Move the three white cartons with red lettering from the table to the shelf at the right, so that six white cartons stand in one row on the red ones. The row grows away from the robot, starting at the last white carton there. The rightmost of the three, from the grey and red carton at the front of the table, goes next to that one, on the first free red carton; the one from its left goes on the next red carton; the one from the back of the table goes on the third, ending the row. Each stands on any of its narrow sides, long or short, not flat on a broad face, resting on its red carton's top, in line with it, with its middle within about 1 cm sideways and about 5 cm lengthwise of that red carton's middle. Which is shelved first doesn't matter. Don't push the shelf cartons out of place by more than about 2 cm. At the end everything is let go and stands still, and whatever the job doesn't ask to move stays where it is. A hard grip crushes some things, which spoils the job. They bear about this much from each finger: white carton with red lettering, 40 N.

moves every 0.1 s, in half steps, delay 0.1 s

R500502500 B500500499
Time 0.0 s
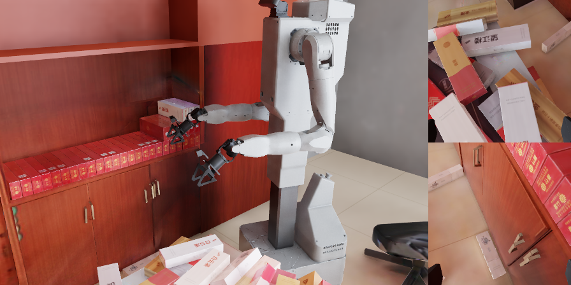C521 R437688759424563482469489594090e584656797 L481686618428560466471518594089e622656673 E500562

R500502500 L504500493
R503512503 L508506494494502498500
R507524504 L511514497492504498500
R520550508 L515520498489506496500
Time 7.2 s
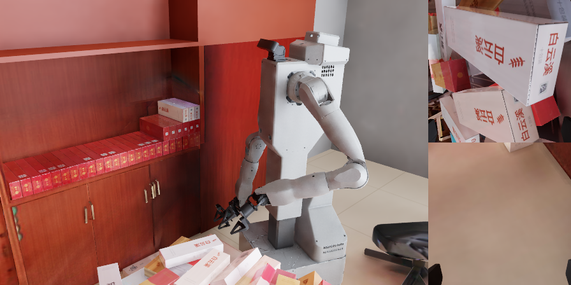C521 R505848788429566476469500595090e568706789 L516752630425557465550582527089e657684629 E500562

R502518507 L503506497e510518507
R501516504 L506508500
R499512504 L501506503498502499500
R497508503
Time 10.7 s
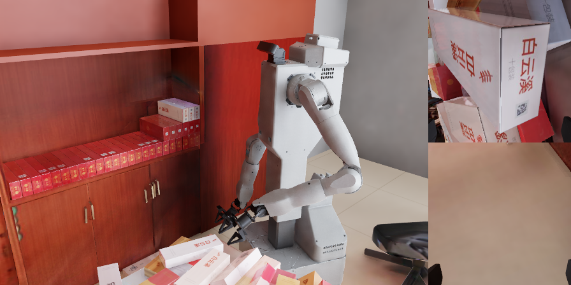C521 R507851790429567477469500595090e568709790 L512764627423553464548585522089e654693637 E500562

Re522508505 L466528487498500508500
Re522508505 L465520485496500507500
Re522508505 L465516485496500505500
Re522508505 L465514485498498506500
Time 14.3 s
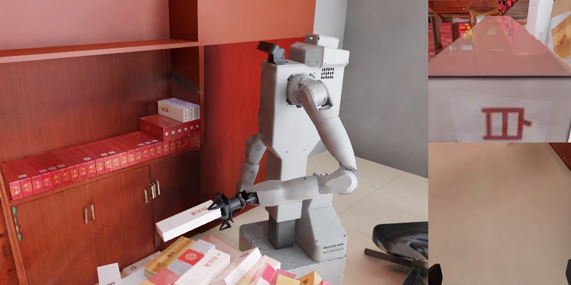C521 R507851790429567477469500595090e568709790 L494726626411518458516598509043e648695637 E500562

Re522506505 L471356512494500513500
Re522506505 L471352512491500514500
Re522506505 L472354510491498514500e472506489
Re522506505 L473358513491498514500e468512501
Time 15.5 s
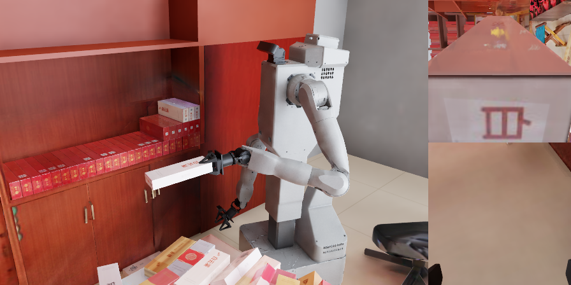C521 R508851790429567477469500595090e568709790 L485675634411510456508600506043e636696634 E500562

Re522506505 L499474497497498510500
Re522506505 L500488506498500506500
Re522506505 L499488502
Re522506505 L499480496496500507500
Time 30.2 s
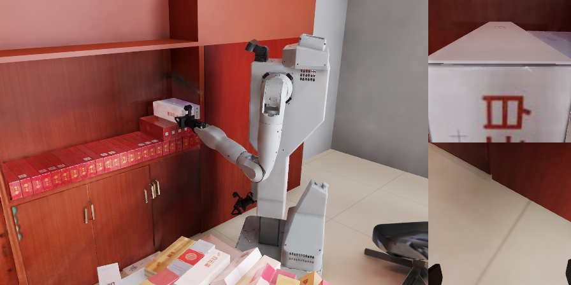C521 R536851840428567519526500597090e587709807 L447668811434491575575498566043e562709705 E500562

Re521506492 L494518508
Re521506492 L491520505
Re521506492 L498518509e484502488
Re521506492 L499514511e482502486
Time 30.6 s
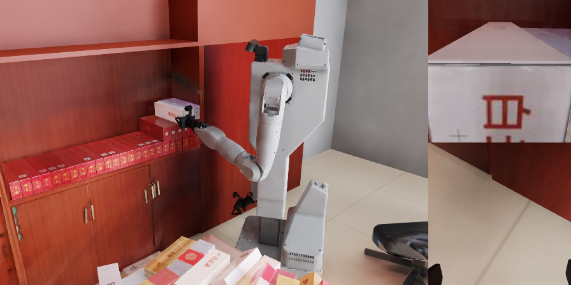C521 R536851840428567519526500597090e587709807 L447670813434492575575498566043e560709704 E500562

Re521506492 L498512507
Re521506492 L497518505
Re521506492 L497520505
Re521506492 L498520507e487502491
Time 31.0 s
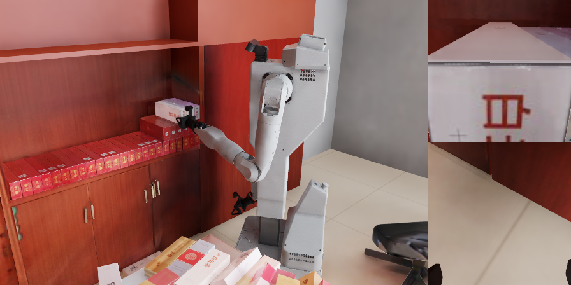C521 R536851840428567519526500597090e587709807 L447671816435491575576499565043e557709703 E500562

Re521506492 L498516507e485502490
Re521506492 L497510503
Re521506492 L498510501
Re521506492 L498512499
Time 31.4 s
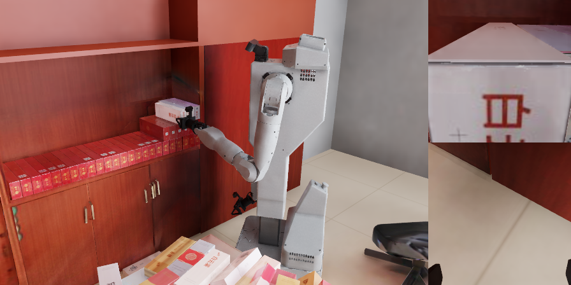C521 R536851840428567519526500597090e587709807 L447672817434492575575499566043e556709702 E500562

Re521506492 L498510499
Re521506492 L499510498
Re521506492 L499510498
Re521506492 L499510498
Re521506492 L500508500
Re521506492 L500506500
Re521506492 L500504500
Re521506492 L500504500
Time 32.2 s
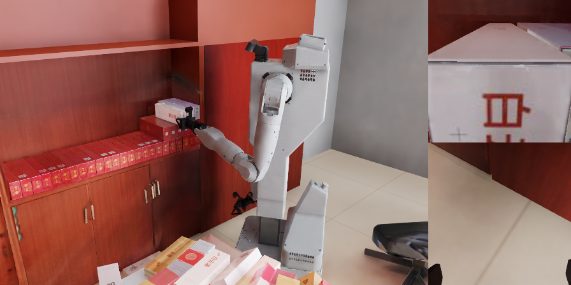C521 R536851840428567519526500597090e587709807 L447673817434492575575499566043e556709702 E500562

Re521506492 L500504500
Re521506492 L500504500
Re523506492 L500504500
Re521506492 L500504500
Re521506492 L500504500
Re521506492
Re523506492
Re521506492
Re521506492
Re521506492
Re521506492 L500504500
Re521506492
Re521506492
Re521506492
Re521506492
Re521506492
L502506501
L505508505
Re521506492 L508512506
Re521506492 L508514508
Re521506492 L508512508
Re521506492 L508510506e493504491
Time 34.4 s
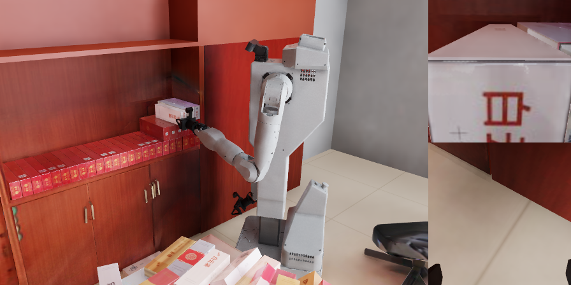C521 R536851840428567519526500597090e587709807 L447673817434491575575500566043e556709702 E500562

Re521506492 L507510502497500497521e492504488
Re521506492 L506508498498500499521
Re521506492 L509508487498500499515
Re521506492 L516514481
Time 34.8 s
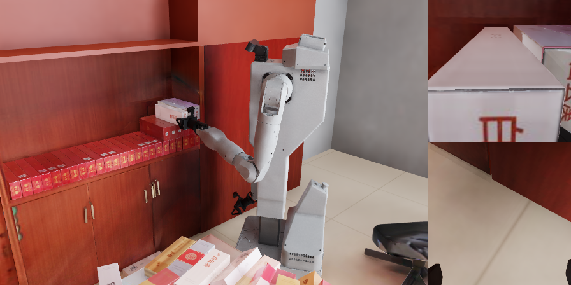C521 R536851840428567519526500597090e587709807 L449672818434490574575500566061e556709701 E500562

Re521506492 L520518474
Re521506492 L523524471496500495500
Re521506492 L526526472496500495500
Re521506492 L525522470496500495500
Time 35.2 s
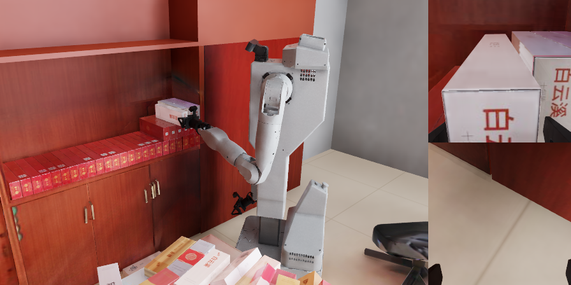C521 R536851840428567519526500597090e587709807 L453670814434488575575500566063e559709697 E500562

Re521506492 L523522471496500495500
Re521506492 L523522471496500495500
Re521506492 L519524478496500495494
Re521506492 L514524484496500495494
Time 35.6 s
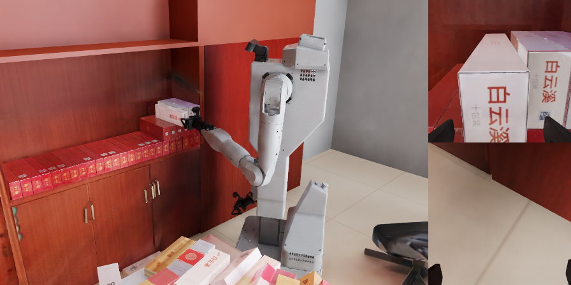C521 R536851840428567519526500597090e587709807 L458670808435488575575500566063e563710692 E500562

Re521506492 L504522493496500495487
Re521506492 L501520496496500495487
Re521506492 L488520509497500497487
Re521506492 L481520520497500497487
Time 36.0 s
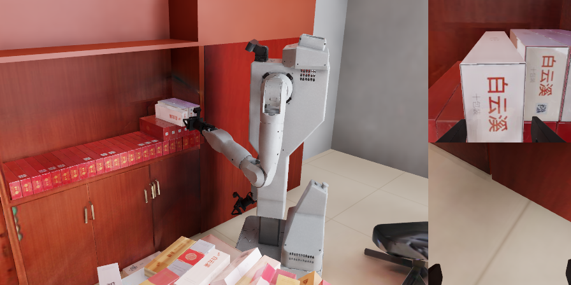C521 R536851840428567519526500597090e587709807 L459670807435489575575500566044e564710691 E500562

Re521506492 L473520528496500495487
Re521506492 L470510533497500497488
Re523506492 L468508536497500497494
Re521506492 L468512536
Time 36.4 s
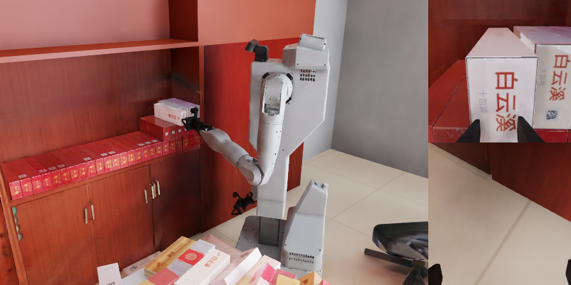C521 R536851840428567519526500597090e587709807 L454672811434490574575500567025e561710695 E500562

Re521506492 L470514535
Re523506492 L472514535
Re521506492 L485514521
Re521506492 L494516508
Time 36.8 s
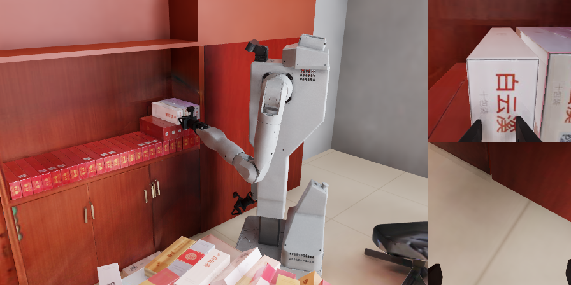C521 R536851840428567519526500597090e587709807 L449671816434490574574500567024e556709700 E500562

Re521506492 L509518489
Re521506492 L520518476
Re521506492 L522520450494498493500e520510451
Re521506492 L516536431487496491500e526510435
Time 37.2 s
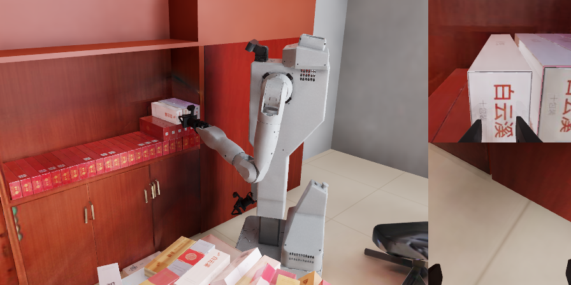C521 R536851840428567519526500597090e587709807 L450669815434489574575500566024e556709699 E500562

Re521506492 L508536446488496493500
Re521506492 L501532444490496492510
Re523506492 L503530437487496489510
Re521506492 L507528426485494490506
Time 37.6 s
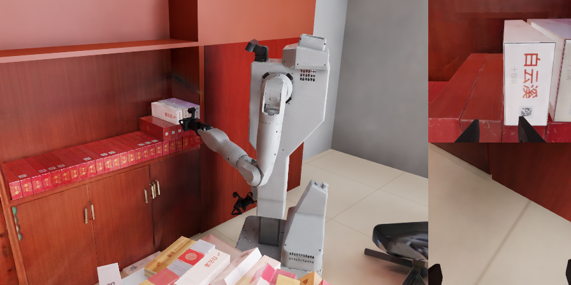C521 R536851840428567519526500597090e587709807 L451672804432495573573501568030e560710690 E500562

Re521506492 L504530445487496491500
Re523506492 L502532446489496491507
Re521506492 L501530435487496489507
Re521506492 L507528426487496489500
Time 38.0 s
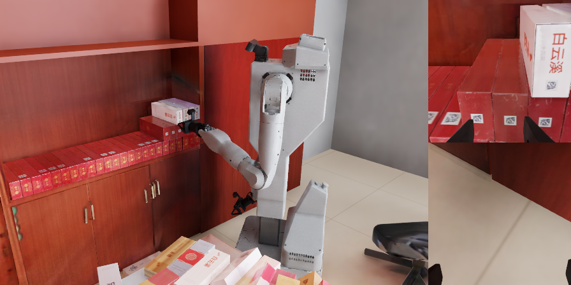C521 R536851840428567519526500597090e587709807 L452673792429503571571503571037e562709682 E500562

Re521506492 L503532441487496491500
Re521506492 L504534445487496491507
Re521506492 L506530438487496489507
Re521506492 L508528425487496489500
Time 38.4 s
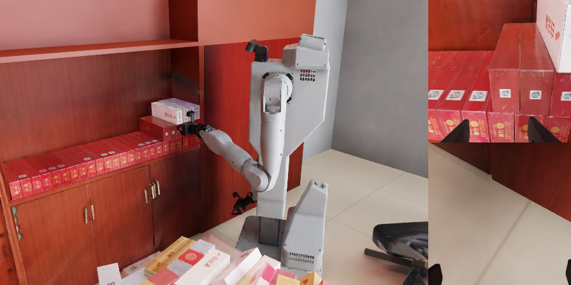C521 R536851840428567519526500597090e587709807 L451675781427509568568506573041e564709674 E500562

Re521506492 L502530439487496491500
Re521506492 L504532445487496489507
Re523506492 L506530438486496487507
Re521506492 L507526428487496489500
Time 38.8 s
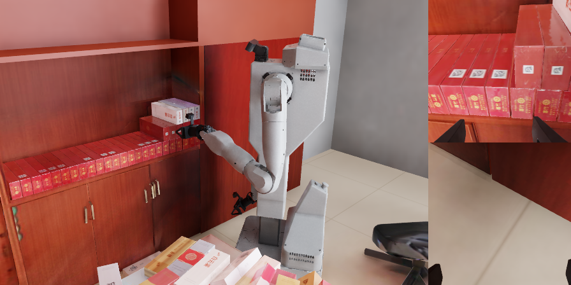C521 R536851840428567519526500597090e587709807 L451677768426518564566508574049e567707665 E500562

Re521506492 L504530439487494491500
Re521506492 L506532445489496491507
Re521506492 L508528438489496489507
Re521506492 L511532426486496487500
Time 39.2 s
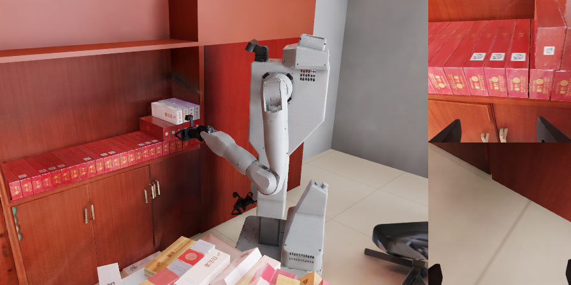C521 R536851840428567519526500597090e587709807 L451678757424524561564510576053e570705659 E500562

Re523506492 L504530439487494491500
Re521506492 L506530446487496491507
Re521506492 L508530438487496489507
Re521506492 L508530425486496487500
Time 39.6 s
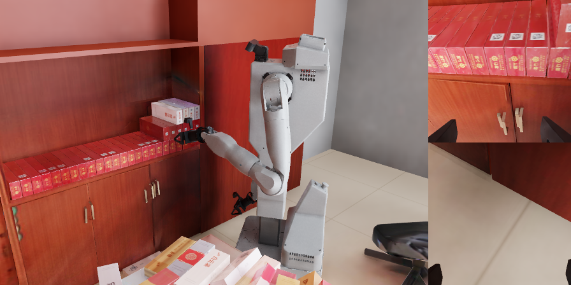C521 R536851840428567519526500597090e587709807 L452680744423531556562513577061e573702651 E500562

Re521506492 L504528439487496489500
Re521506492 L508528446489496489507e506476446
Re521506492 L510528439489496489507e508470440
Re521506492 L508530423484496488505
